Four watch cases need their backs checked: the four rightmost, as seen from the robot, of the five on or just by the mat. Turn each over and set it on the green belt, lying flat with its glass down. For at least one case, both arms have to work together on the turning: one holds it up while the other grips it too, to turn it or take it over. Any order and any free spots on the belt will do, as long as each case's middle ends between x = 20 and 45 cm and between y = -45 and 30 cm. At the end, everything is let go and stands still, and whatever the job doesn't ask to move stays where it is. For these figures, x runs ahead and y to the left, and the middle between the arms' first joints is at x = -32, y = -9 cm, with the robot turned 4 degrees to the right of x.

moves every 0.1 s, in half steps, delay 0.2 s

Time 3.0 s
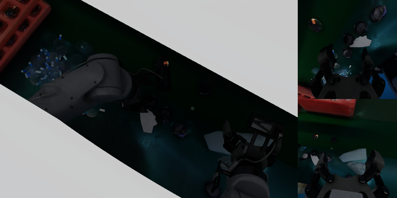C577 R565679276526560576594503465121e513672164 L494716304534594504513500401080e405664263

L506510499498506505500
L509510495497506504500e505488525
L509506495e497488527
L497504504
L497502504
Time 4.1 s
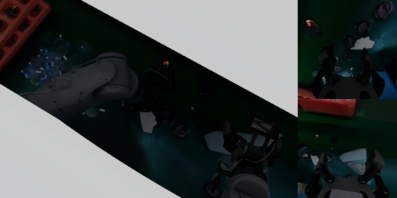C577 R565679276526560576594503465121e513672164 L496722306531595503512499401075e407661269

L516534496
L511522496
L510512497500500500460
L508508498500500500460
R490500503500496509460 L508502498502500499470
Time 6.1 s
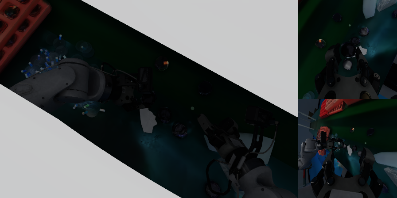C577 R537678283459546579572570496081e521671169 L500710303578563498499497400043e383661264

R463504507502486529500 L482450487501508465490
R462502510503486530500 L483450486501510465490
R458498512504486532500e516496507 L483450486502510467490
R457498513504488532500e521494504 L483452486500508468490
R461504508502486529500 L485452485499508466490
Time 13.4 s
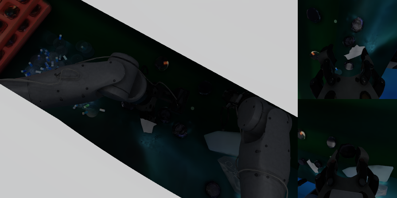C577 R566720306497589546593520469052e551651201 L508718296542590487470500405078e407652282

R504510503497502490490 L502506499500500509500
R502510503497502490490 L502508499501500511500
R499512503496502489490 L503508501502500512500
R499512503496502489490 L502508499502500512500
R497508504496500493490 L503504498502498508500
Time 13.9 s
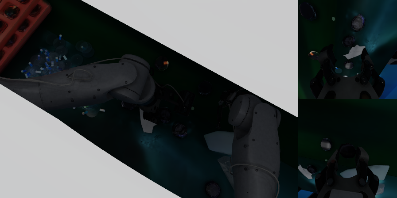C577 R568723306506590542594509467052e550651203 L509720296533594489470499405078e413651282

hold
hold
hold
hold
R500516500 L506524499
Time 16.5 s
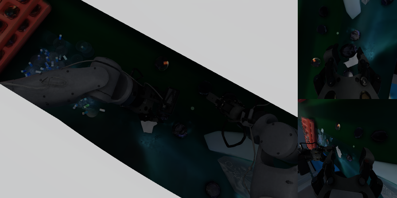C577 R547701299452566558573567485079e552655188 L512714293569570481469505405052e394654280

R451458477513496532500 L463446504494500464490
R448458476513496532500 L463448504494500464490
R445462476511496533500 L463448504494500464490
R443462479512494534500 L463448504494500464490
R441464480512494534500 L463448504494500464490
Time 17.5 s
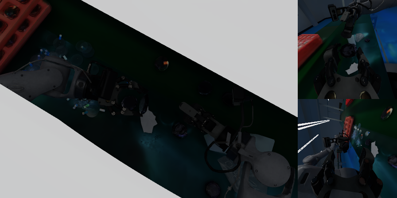C577 R519679290422513562523597508079e542663176 L500684293596506474473512404052e371651273

R475490496506498519500 L494482501498500480490
R480494497505498518500 L500486500497500483490
R486496499505498513500e503498501 L502488499497500486490
R488496500503498510500e509496500 L502490499499500489490
R490502499502498508500 L505494497499500489490
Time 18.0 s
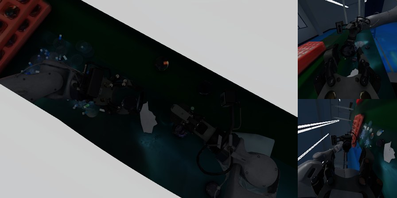C577 R512676289420496560506599515079e538666176 L498678293596488475476514404052e371653271

R491498500504498511500 L510496497497500486490
R487498501505498513500 L513498495497502486490
R488498502504500511500 L511498496498502488490
R494500501501500506500e505496502 L506498499499500494490
Re511494499
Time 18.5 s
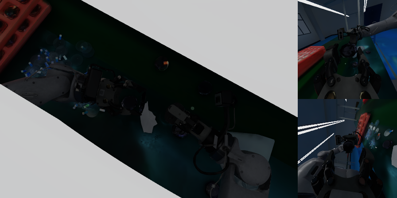C577 R510675289420486558497598518079e537666178 L500676292594477474477514404052e376655271

hold
hold
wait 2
R473500506
R444498511
R431498508
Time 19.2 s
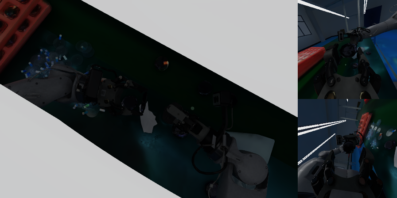C577 R509675289420485559495598519079e537666178 L500676292593475474478514404052e377656271

R440498508
R457498506
R470498503
R482498501501498502460
R488498500500498500460
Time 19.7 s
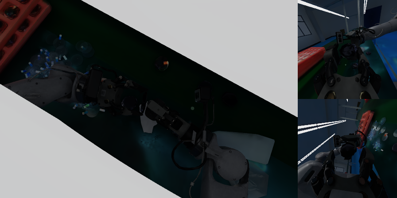C577 R497675292420485559495598519079e533668178 L500676292593475474478514404052e377656271

R494500501500500500463
R496500500500500500482
R496500500500500500486 L498500501500500500528
R496498500500500500486 L498500501500500500528
R518504499497502490486 L486504503504500511521
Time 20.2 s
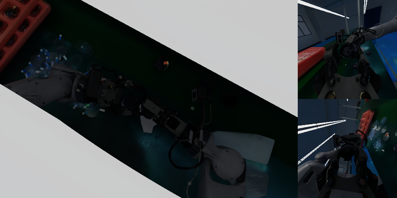C577 R495675292420485558495598519044e533668178 L500676292593475475478514404054e376656271

R542510497491504480490 L475506505507502521505
R565516498489506472490 L481518506510504526500
R573518500487508468490 L497530502511504528500
R556512501492506477490 L500522500508502518500
R554512502493504479490 L508520498506502519500
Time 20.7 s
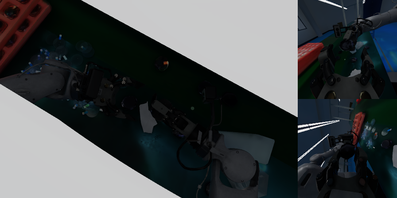C577 R503678291421501561510599511044e538665176 L498680292596491472473515405078e372653272

R564520503488504475490 L516530496507502526500
R566518504491506475490 L516524496509504520500
R567520506491506475490 L518524495507504521500
R571526504488506475490 L524526494508504523500
R566520504491506475490 L525518491506504519500
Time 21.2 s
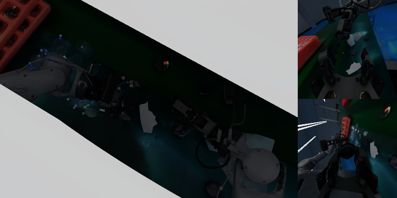C577 R518683292426522564531595502044e546661175 L501687291595513470469516406078e372651274

R565522505491506475490e517488509 L525520491507502521500
R567524506488506475490e517488514 L526524490508504523500
R564518508490506478490 L525518488506504519500
R563520506492506477490 L526520493506504519500
R569528505488506475490 L525524491508504523500e532492525
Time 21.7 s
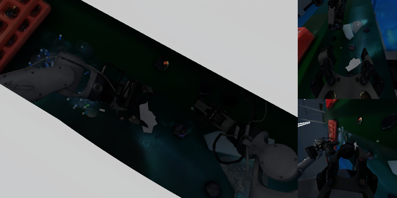C577 R535690293437544564551586491044e551657177 L506695290589534470463515408078e378652277

R565524505489506476490 L524522494507502521500e531490526
R563522506491506475490 L523522492507504521500
R567528506490506474490 L527524492508504523500
R563526506490506478490 L526522493507504521500
R563526506490506478490 L523522492507504521500
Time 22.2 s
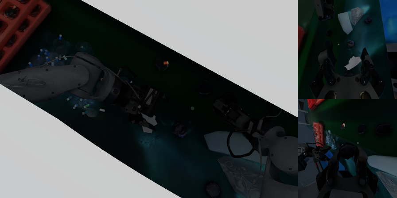C577 R551697294452563561567571481044e556653181 L511701288579554471458512410078e386652281

R566530507488506475490 L524528494508504523500
R558526506489506476490 L523524492507504521500e549490518
R555526508492504477490 L523524492507504521500e551486517
R559534508491504475490 L522528495509504525500
R554532507490506478490 L521524493507502521500
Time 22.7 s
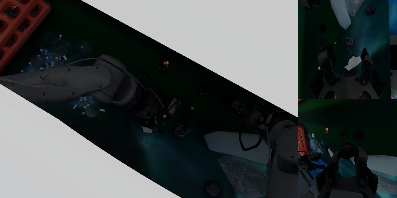C577 R567706295470577556580553471044e558649186 L517708286565571473453509412078e399651284

R551532508489506476490 L519526494507502521500
R549534509489506476490 L518530495507504526500
R539530508491504480490 L518522495507504521500
R531528506491504480490 L514516497508502518500
R523524503491504480490e486508519 L506518499506502519500
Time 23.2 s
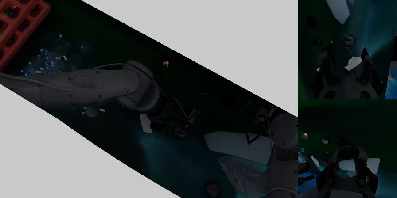C577 R581715296490587549587531463044e558648192 L521715285547585476450504414078e413649285

R514520504493504483490e486508517 L508514498504502516500e541480504
R507518505496504489490 L504510500504502511500e532482505
R508514502495502491490 L502508503505502509500
R505510504496502493490 L503508501503502510500
R505508504497502490490 L502508499503502510500
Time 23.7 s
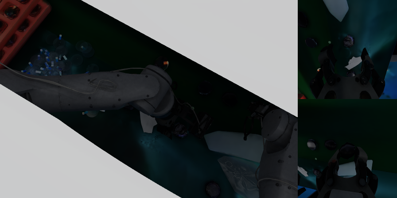C577 R586721297505590543589515458044e556648196 L522718284535591480448501415078e423646284

R503512501497502490490 L502506499503502510500
R501512502497502490490 L500506500503500510500
R501512502494502490490 L503506501503500510500
R499508503497500495490 L501504502503502505500
hold
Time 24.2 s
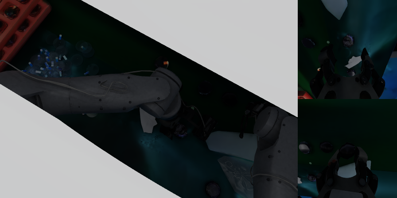C577 R588724297514591540589506456044e555649198 L522720284527595482447499415078e429644283

Le502492508
Le502492508
L495502507
L497502506
hold
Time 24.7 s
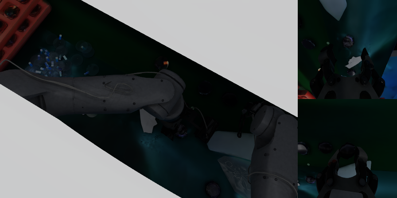C577 R588725297515591539590504456044e554649199 L523720283525595482446499416078e431643283

hold
hold
hold
R500518500 L504524495
R500536500 L510548490
R498538497 L514554481
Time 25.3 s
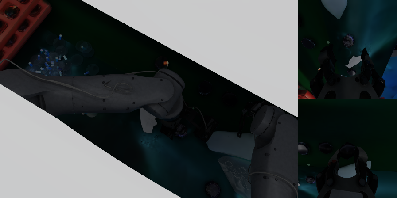C577 R588725297515591539590504456044e554649200 L523721284525595483446499416078e431643283

R497532495 L516546480
R498520497 L512532484
R498512497 L507524487
R497506499499500498517 L506514490498500501460
R499504498499500498517 L506508490498500501460
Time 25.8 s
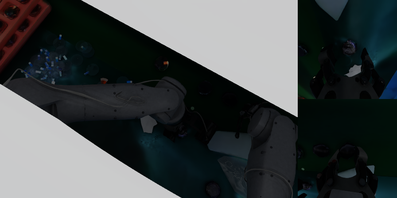C577 R588731297515591540589505455044e552650201 L525732283525595483447499415078e436644279

R494486497503498510513 L506500490500502500464
R489468497508496518500 L504498491500502500483
R486448492512494525500 L505498493500502500487
R475444489512494530500 L505498493500502500487
R470444487513494527520 L503484494496500489487
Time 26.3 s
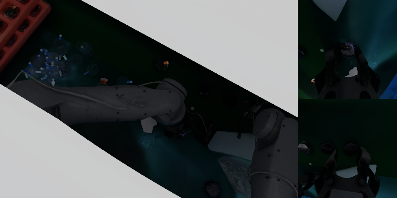C577 R585727298505590544590515458060e554650199 L525734282525595483447498415044e437644278

R460448486513494527520 L502470495493498479490e446506535
R470466487508496518512 L494478506496498484490e454502533
R465466487508496518500 L486470508495498480490
R447456486511494528500 L488450507490496466490
R440452483513494532500 L472444516488496463490
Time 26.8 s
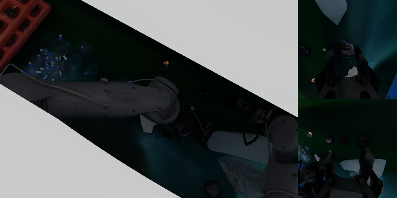C577 R575713296481583553585541466079e557650190 L526729281537591479448502415044e428645282

R440454483512494530500 L468438513487496464490
R437456482512492530500e484520472 L465438515488494466490
R436458483515492531500e481522474 L462440519489494465490
R429460487514494533500 L458444519488494463490
R426462486513492532500 L456446520488494463490
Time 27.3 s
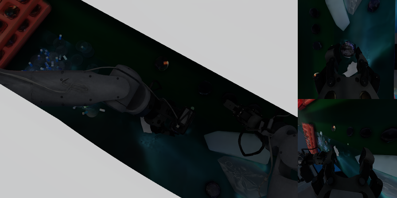C577 R559700294456566561571567478079e556653183 L521713282565571472453509412044e404647288

R429464487512492530500 L455452518489496467490
R433468487511494528500 L458454519490496469490e432502481
R453480490509496520500 L470468517493496479490e455504481
R451482491509494520500 L471470514493496479490
R440474490509492525500 L467456514491496471490
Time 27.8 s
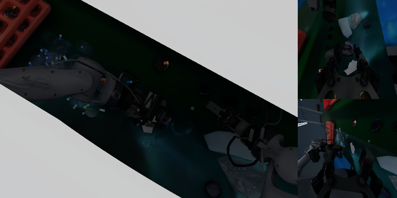C577 R541689291438544564551585491079e551657177 L513700286584544469459514410044e384646286

R450480493506494519500 L468472516493496479490
R450480493509496520500 L468472516494496481490
R441474492512494525500e483512486 L464458518492494473490
R449484492507494521500e490506490 L470472517493496479490
R452490492506494519500 L473476513493498479490
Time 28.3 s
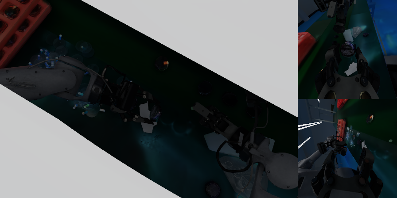C577 R529682290428524564533594502079e546661175 L506690288593521469465516407044e376646284

R451484495509496520500 L474470515494496476490
R453488494507496521500 L473476517494494481490
R461490496507494521500 L480478513494496481490
R469494499508494518500 L486482512494496481490
R475496500506496515500 L491486509495498482490
